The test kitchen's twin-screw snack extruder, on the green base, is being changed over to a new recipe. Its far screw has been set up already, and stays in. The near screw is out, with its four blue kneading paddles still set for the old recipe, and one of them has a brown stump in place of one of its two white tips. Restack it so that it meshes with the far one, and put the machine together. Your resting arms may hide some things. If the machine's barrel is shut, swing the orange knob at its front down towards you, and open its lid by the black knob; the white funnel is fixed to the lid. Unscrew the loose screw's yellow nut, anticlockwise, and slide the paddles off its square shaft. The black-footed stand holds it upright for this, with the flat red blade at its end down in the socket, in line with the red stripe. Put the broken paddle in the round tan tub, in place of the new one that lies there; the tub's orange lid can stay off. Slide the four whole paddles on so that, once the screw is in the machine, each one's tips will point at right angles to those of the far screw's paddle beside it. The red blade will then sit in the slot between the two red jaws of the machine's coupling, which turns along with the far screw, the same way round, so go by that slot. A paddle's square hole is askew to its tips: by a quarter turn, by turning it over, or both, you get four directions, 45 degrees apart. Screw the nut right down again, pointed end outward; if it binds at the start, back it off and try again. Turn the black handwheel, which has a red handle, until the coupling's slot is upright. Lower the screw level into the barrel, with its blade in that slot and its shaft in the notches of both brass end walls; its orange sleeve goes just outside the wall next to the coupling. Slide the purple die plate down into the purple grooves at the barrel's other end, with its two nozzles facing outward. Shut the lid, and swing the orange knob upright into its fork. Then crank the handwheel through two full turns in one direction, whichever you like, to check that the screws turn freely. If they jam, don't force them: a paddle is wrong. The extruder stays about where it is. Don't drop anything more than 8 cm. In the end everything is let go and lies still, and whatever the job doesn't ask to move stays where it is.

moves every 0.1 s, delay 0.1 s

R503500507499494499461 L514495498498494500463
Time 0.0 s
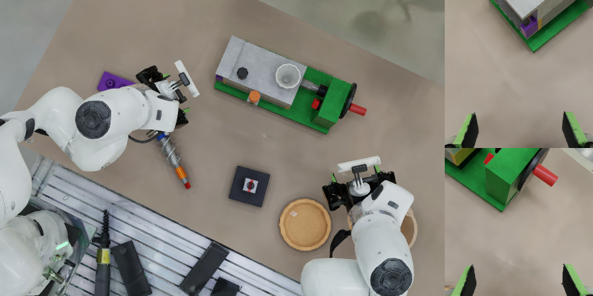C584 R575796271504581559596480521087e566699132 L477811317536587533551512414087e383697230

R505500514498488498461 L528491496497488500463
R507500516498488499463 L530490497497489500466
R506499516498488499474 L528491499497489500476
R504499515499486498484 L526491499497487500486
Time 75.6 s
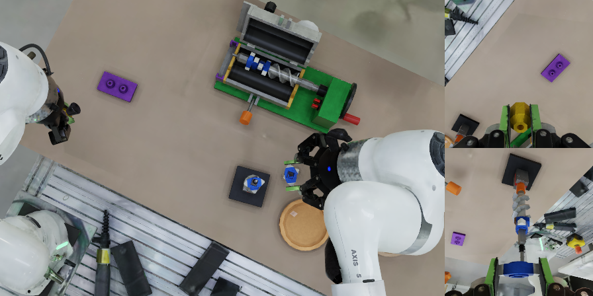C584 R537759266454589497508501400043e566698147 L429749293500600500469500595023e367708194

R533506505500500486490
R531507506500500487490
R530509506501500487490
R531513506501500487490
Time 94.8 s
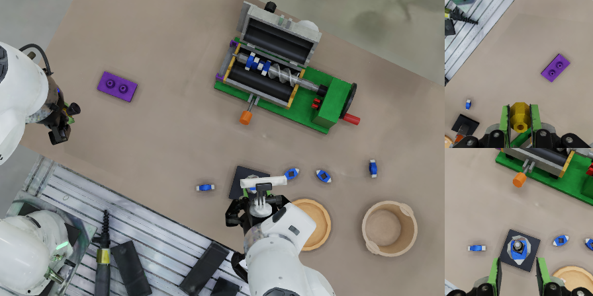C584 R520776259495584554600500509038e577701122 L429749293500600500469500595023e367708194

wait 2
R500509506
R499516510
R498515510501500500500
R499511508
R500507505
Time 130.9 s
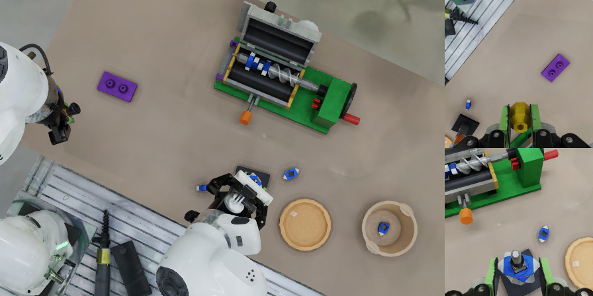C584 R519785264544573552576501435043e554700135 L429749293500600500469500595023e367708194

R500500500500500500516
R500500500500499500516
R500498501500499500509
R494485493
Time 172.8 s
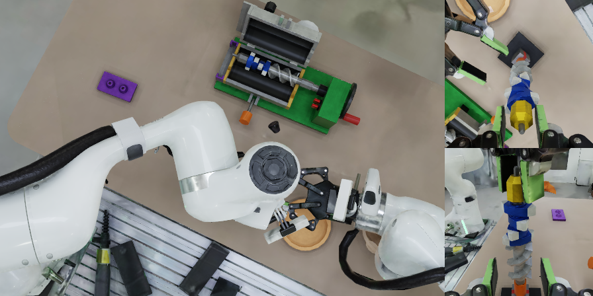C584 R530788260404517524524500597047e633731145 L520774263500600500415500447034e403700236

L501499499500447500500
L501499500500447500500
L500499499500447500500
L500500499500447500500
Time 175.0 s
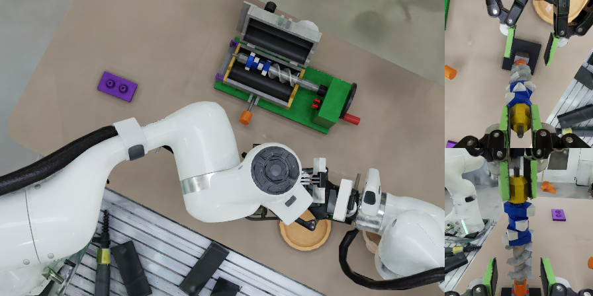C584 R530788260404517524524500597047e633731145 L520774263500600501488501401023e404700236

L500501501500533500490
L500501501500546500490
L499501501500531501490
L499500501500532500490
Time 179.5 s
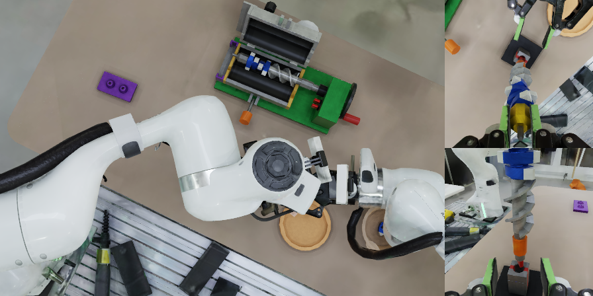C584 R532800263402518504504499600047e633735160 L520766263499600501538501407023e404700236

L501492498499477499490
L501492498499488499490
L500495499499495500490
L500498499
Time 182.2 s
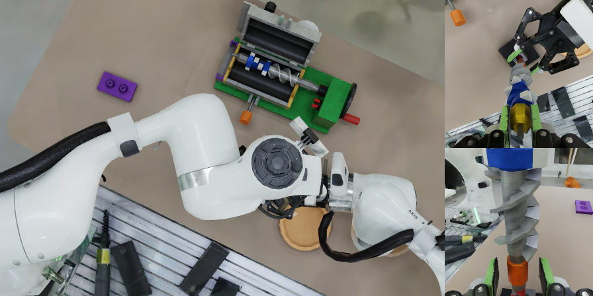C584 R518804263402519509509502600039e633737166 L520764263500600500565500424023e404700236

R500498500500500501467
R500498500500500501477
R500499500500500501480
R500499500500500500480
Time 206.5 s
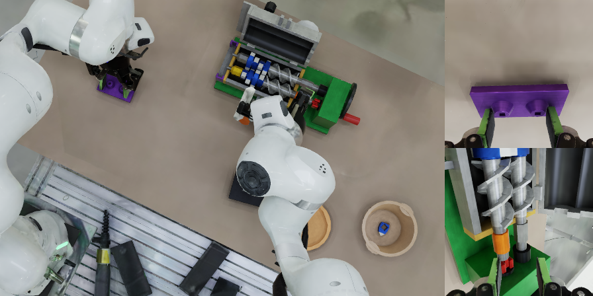C584 R551800314535573558531432567043e553707174 L436828322485590460593500464057e399704259

R521468522496493513500 L500462501
R527469519496493513500 L499473500498513495490
R526476512497494511500 L499491500496525489490
R520482507497494510500 L499505500495528488490
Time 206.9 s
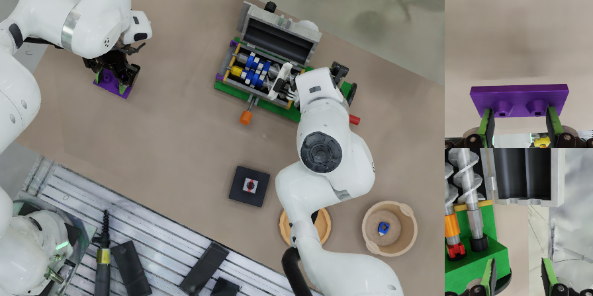C584 R562788322517580557536441572049e560706174 L436817322485591461588494452057e397702255

R526487500497494510500 L500502502495528487490
R531491494497494510500 L500497502495530487490
R529495490497494510500 L499497501496528488490
R522504484497494510500 L499498501496527488490
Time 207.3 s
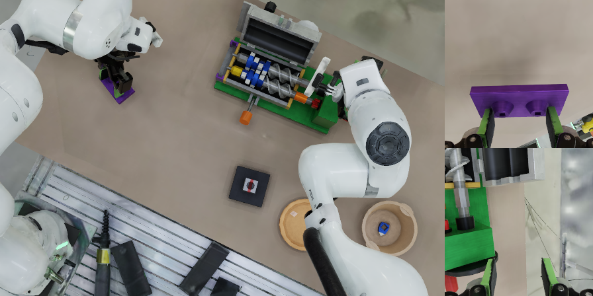C584 R574783322502584555538448577049e565705173 L436819322485591460556475421057e397702255

R517512478497494510500 L499498501495528487490
R516516474498494510500 L499498501495528488490
R512517473498494510500 L500498500495528488490
R506518473498494510500 L500498500496529488490
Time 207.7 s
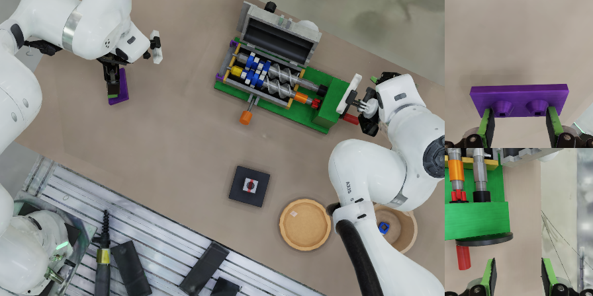C584 R583788313487585551539457582049e569703170 L436819322485591460514462409057e397702255

R503521473498495510500 L499498501496528488490
R501522473498495510500 L501487511497515488490
R499521473498494510500 L504475519497503488490
R497521474499494510500 L505467525497499487490
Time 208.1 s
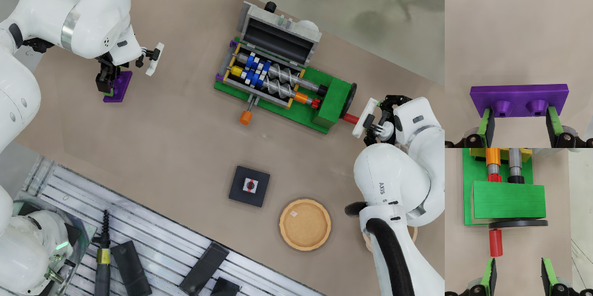C584 R585798302472584546539466586049e571702167 L437816325490591460479459411057e396702255

R498512485500496506500 L508469523497499488490
R498502495 L514474522498500488490
R496496502 L514474522498500488490
R497498500 L515474522498499488490
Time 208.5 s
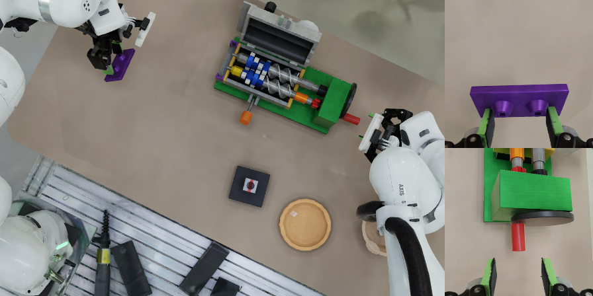C584 R585803297465582544537469588049e572702166 L441804334507590458473461412057e395703258

L518475521497499487490
L521477521498500487490
L524480520498500488490
L526481519499499488490
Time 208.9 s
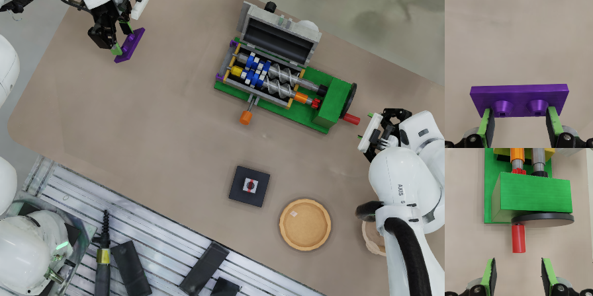C584 R584802297464582544537469588049e572702166 L449795343524586456467464413057e396705264

L529482517499499487490
L531487515499499487490
L533490512499499488490
L535493511499499488490
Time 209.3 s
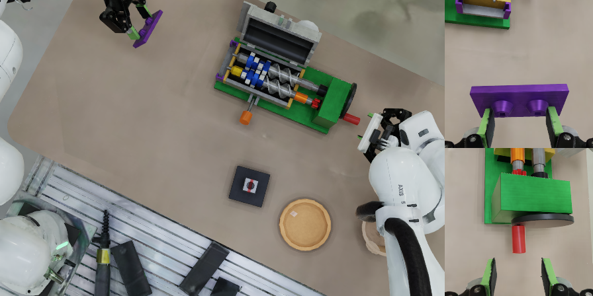C584 R584802297464582544537469588049e572702166 L461789349540580455462470412057e397708269

L536497508500499487490
L535500505500499487490
L535503503501498487490
L536506499501498488490
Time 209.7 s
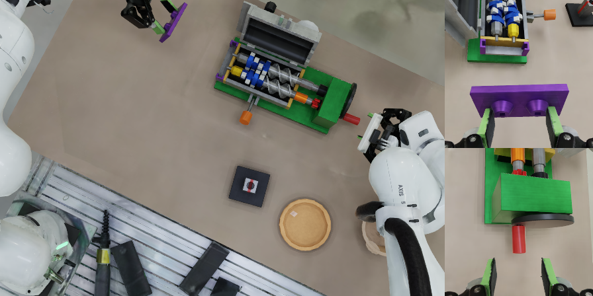C584 R584802297464582544537469588049e572702166 L475789352554571456459477412057e399711273

L534510495501498488490
L532513493501499487490
L530515490501498487490
L528517487501498487490
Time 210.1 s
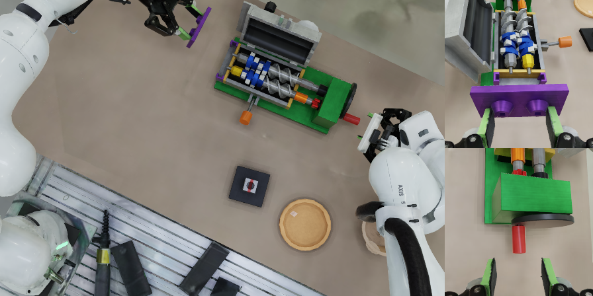C584 R584802297464582544537469588049e572702166 L489794350567561458458486411057e401712273

L525517487502497488490
L516510492501498493490
L510507493501499494490
L509505493501499494490
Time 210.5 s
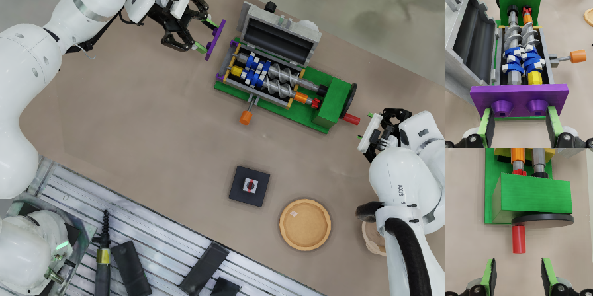C584 R584802297464582544537469588049e572702166 L498800345576552461459493409057e402712273

L510510491501499494490
L509508493501499495490
L507503496501499496490
L505503497501499497490
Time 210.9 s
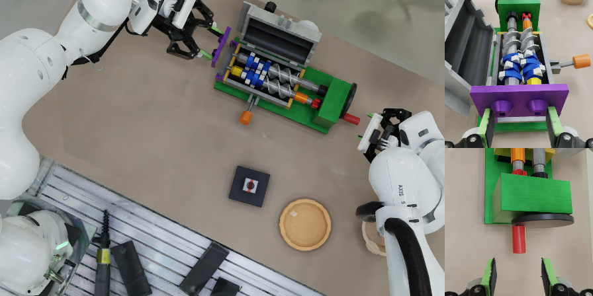C584 R584802297464582544537469588049e572702166 L501804342580547463460497409056e403712273

L505503496500500497490
L505502496500500497490
L505503497500499497490
L505502497501499497490
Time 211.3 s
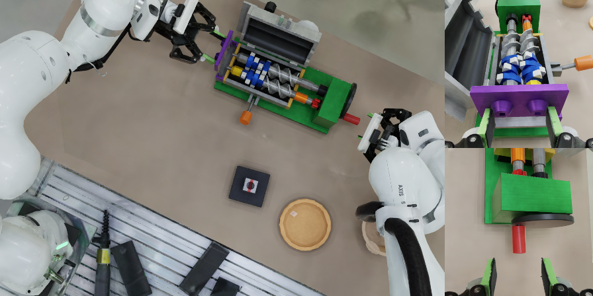C584 R584802297464582544537469588049e572702166 L503806340582544464460498408056e403712274

L504500498
hold
L500497501
L500497500
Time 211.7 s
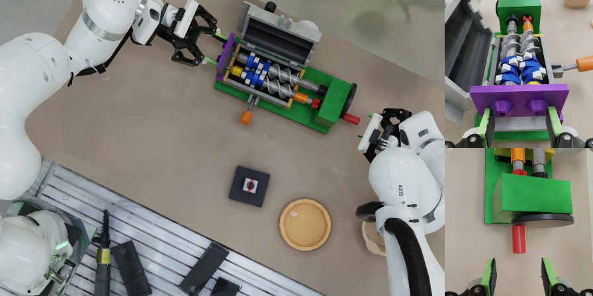C584 R584802297464582544537469588049e572702166 L504807340583543465461500408056e403712274

L500498500
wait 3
L501502499
L502505498
L503507497499501501490
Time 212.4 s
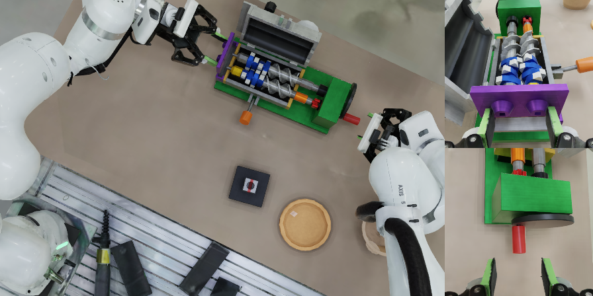C584 R584802297464582544537469588049e572702166 L504807339583542465461500408056e403712274

L503507498
L502506500
L501506500
L501507500
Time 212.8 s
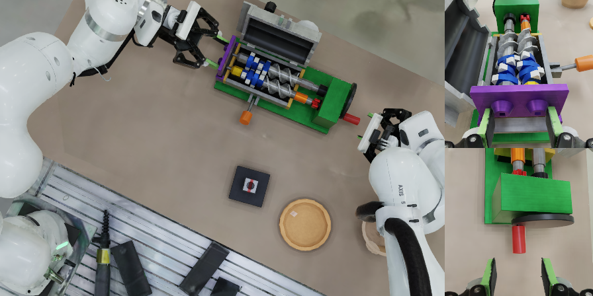C584 R584802297464582544537469588049e572702166 L504809338583542463460499408056e404713275

L501507500
L501508501
L501508501
L501509501
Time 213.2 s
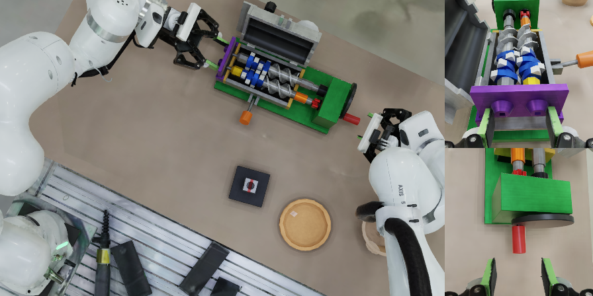C584 R584802297464582544537469588049e572702166 L504811338583542463460499408056e404714276

L501510500
L501506500
L501507500
L501507500
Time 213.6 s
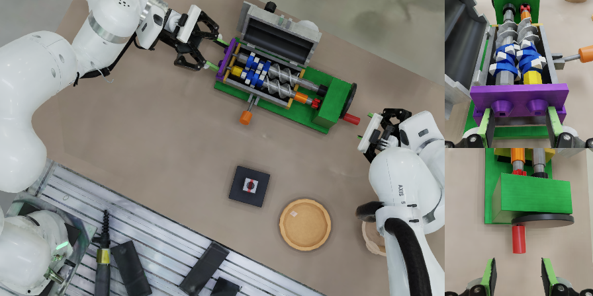C584 R584802297464582544537469588049e572702166 L504814338583543463460499408056e405715277

L501508501
L501504500
hold
hold
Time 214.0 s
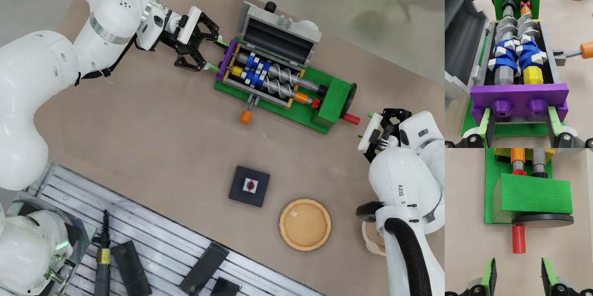C584 R584802297464582544537469588049e572702166 L505816338583543463460499408056e405716278

hold
hold
R495487506497508501500 L500500501500500500514
R490474512494516502500 L500500500500500500508
R490478510495511500500 L500500500500500500508
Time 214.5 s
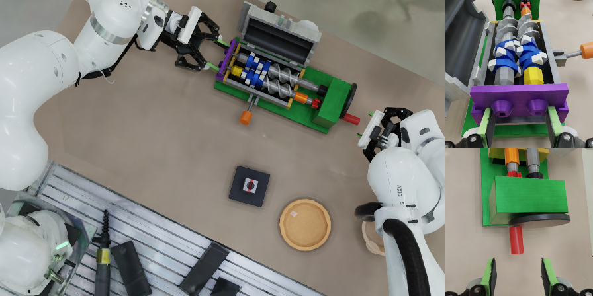C584 R583799298466583545545472585049e572702166 L505816338583543463460499408059e405716278

R491482510495511500500
R493483512494516502500
R491481513496511500500
R488483512496510501500 L494495503
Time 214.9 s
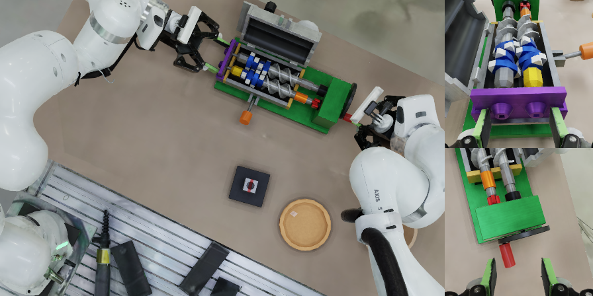C584 R578790303473585545560478577049e571702164 L505815338583542463460499408064e405715277

R491483514494516502500 L488490506
R491484514496511501500 L489490505
R486487516496511500500 L488489503
R490488517495516502500 L488489503
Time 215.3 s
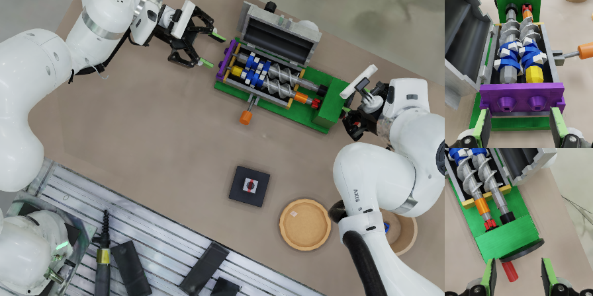C584 R574783308478587544573484567049e569702166 L501812341583543464461499408064e403714277

R489486516497512500500 L489490503
R486488516497511501500 L493494500
R489490519496517501500 L499501497
R488490518497512500500 L500501498
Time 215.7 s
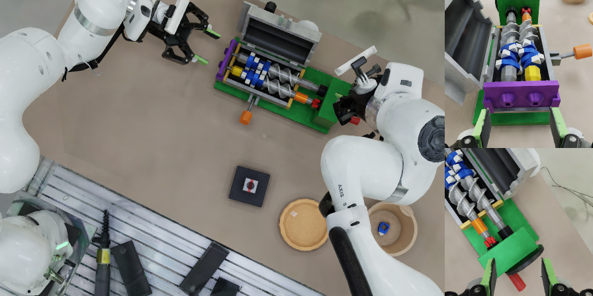C584 R569778314485588544585489551049e568703169 L499809341583543464460499408064e402713276

R484492519497512500500
R488493520497516502500
R488492517498511500500
R484495519498512500500
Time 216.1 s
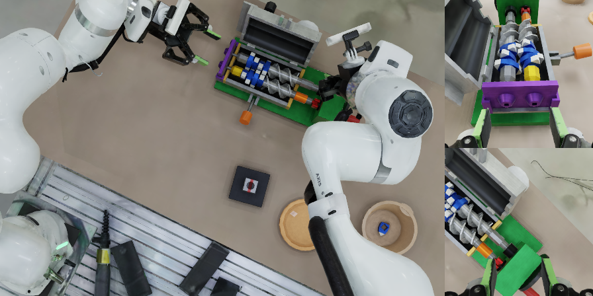C584 R562774322491590543593493535049e564706176 L499810341583543464460499408064e402713276

R487495521498517501500
R486495519498512500500
R483498520498512500500
R488498522499517501500
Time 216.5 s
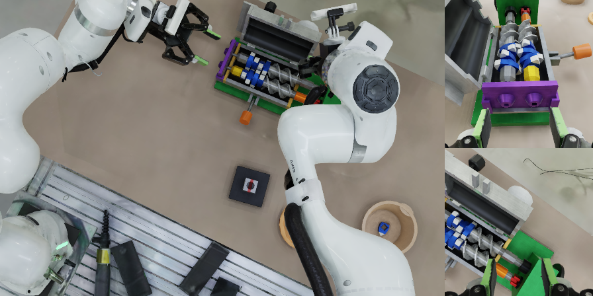C584 R555772329497591542598495517049e560710183 L499810341583543464460499408064e402713276

R487497518499512500500
R483501520499512500500
R487501522499517501500
R486499518500512499500
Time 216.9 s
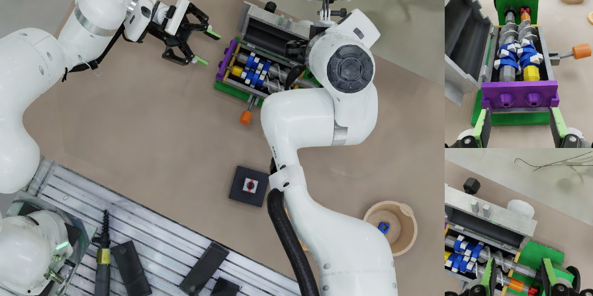C584 R550772337503591541600498497049e555716190 L499810341583543463460499408064e402713276

R484504517500510499500
R491503516500513501500
R489502519500513500500
R489503513500507499500
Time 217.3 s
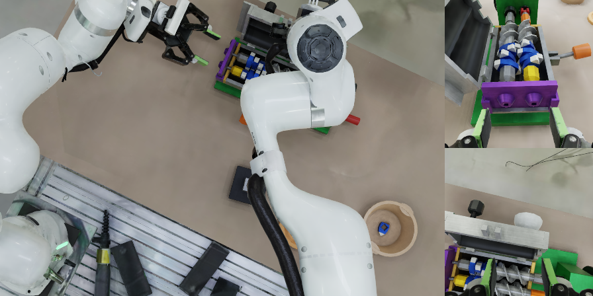C584 R544773343509591540598499479049e551724198 L498810341583543463460499408064e402713276

R494502508501505499500
R497499506500507500500
R493503508500507500500
R493505509500505500500
